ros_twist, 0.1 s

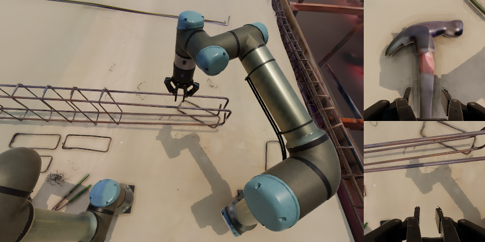R 349 43 433, -12 10 -99, -12 -99 -8, 28. L -51 811 34, -2 0 -100, 65 -76 -1, 51. Camera -108 21 1030, 50 1 -86, 4 -100 1

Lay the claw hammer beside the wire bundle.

right_twist: {linear: {x: 0.000, y: 0.000, z: 0.000}, angular: {x: 0.00, y: 0.00, z: 0.00}}
right_gripper: {position: 0.028}
left_twist: {linear: {x: 0.000, y: -0.001, z: 0.060}, angular: {x: 0.00, y: 0.00, z: 0.00}}
left_gripper: {position: 0.050}
